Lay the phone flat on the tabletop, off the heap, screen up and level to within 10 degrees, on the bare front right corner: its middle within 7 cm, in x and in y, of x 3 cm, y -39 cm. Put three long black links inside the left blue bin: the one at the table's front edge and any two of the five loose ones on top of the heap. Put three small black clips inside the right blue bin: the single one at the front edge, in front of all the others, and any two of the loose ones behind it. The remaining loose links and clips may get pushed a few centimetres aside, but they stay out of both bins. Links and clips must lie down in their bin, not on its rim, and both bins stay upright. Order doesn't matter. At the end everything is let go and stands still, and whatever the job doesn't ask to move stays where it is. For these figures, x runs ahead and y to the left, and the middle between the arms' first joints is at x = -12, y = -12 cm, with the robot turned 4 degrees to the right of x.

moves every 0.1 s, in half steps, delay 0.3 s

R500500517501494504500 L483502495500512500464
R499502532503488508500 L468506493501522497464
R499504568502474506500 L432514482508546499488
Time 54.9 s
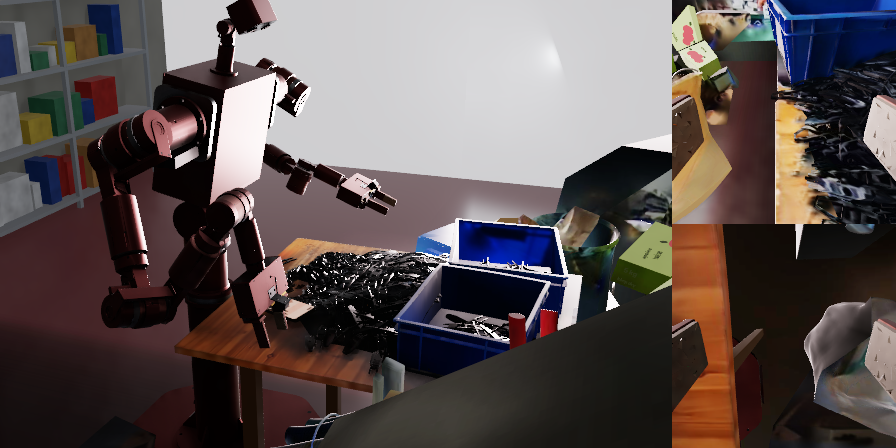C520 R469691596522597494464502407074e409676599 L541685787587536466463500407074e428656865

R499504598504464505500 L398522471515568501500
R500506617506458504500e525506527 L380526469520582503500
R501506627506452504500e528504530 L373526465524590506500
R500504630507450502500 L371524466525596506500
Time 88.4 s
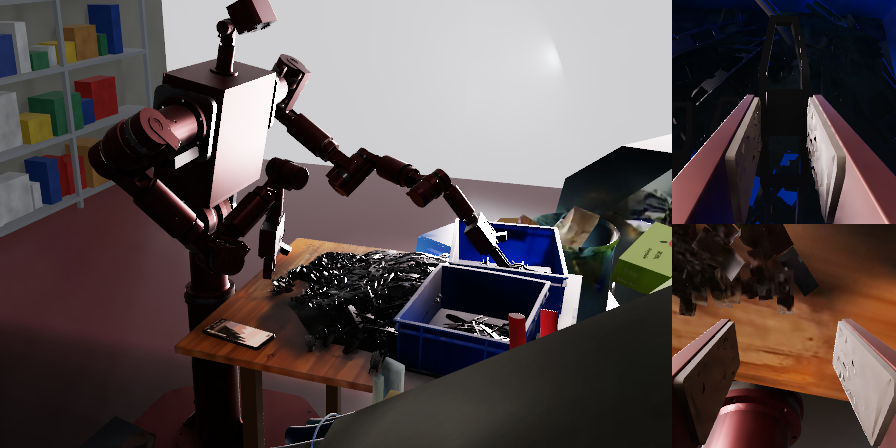C520 R455707711491600501492501400043e427673661 L613702712560577477476490403019e519648780

R489544500498498501492 L500500500500500500506
R490550502
R492540501 L492484503
R496528499e498506484 L483470506
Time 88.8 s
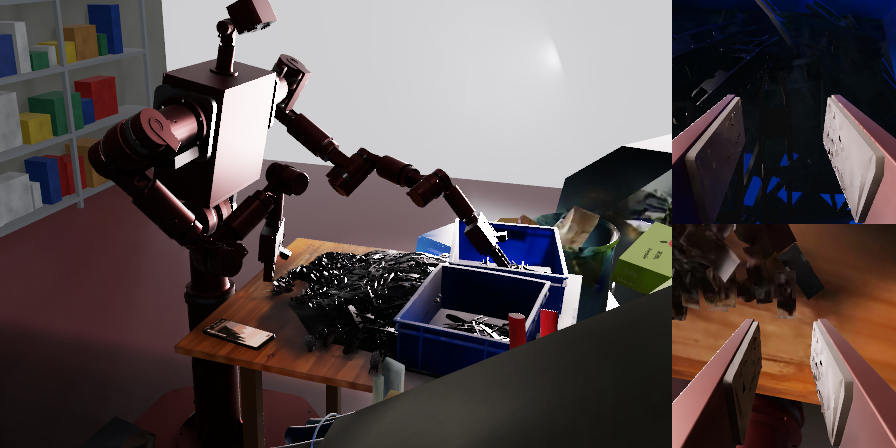C520 R455711711490599501493501400021e426674660 L613702712560577477476490403035e519648780

R497518499e503504486 L465440515
R499512498 L451412522e511512549
R500506500 L435406527e508512546
L420406531
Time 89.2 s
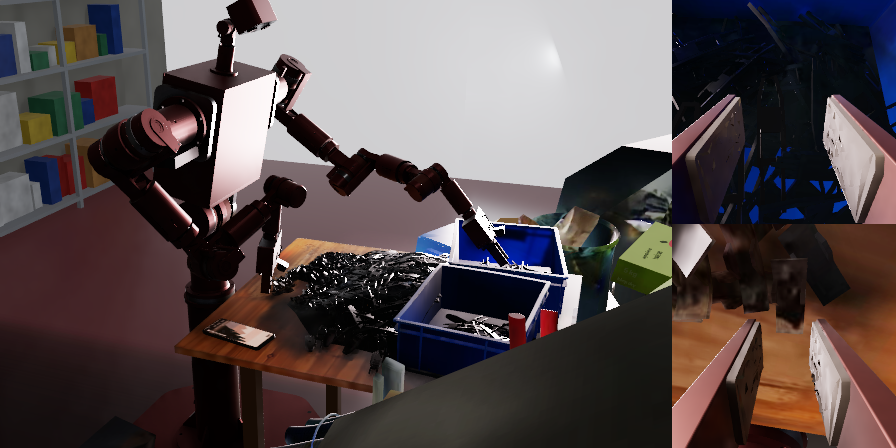C520 R453719712490599501494500400020e423676658 L610697713560577476476489404035e519649783

R500500500500500500481 L416440526
R500500500500500500481 L418474521
R500494500500500500491 L440492515
R500490500500500500491 L465500508
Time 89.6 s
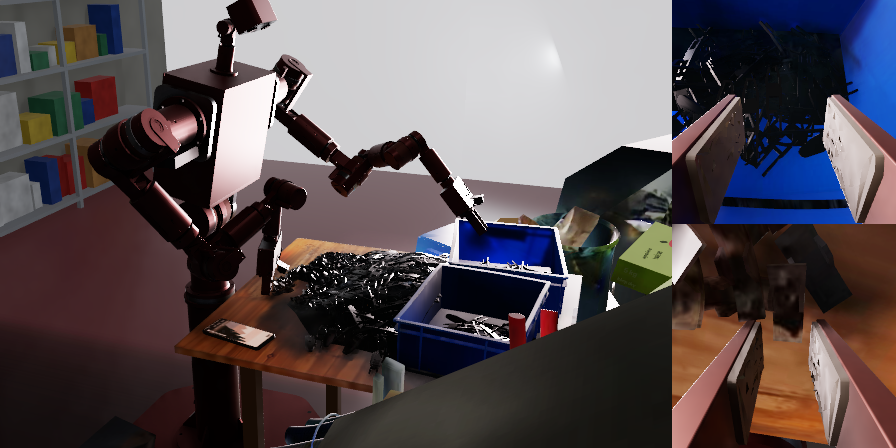C520 R453720712490600501494501400015e423676657 L595677718560576476476489404035e520652791

R502470499500500500491 L484502504
R504450501
R507452502
R506462500
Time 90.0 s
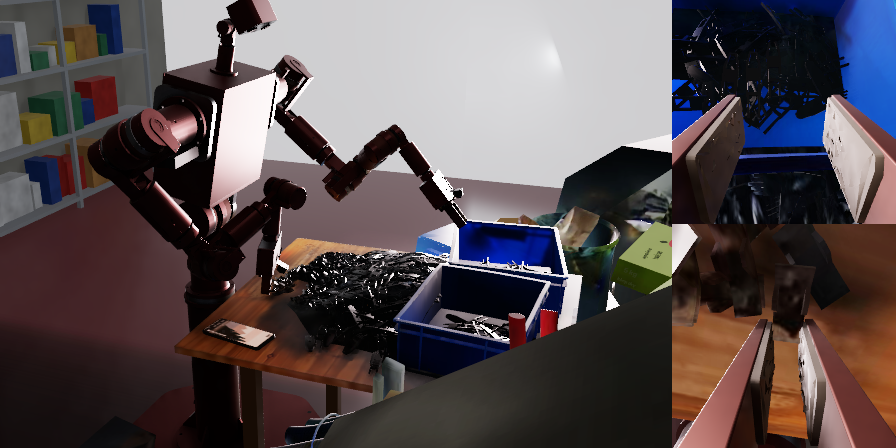C520 R453718711490599501494500400010e424676657 L584675720560576476476489404035e516657793

R504480501e518494498
R503496501e512498493
hold
hold
